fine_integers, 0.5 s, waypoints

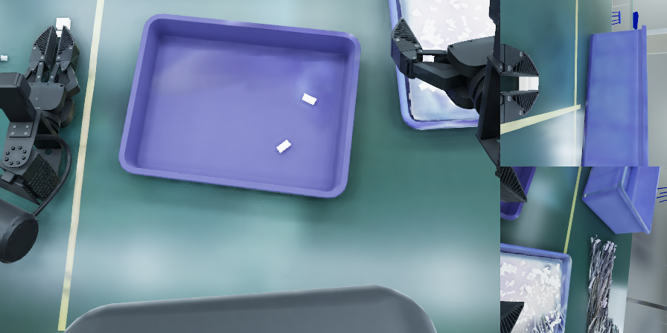R 480 -215 215, 81 14 -58, 17 -98 1, 108. L 549 343 20, 97 0 -23, 0 -100 0, 19. Camera 138 -17 853, 23 6 -97, 2 -100 -5
48031,-21458,21471,-27158,-2461,-14096,10800,54943,34319,1963,-24620,-44,-19513,1899

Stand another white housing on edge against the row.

48031,-21458,21471,-27158,-2461,-14096,10800,55923,34402,1749,-24603,-51,-19501,0
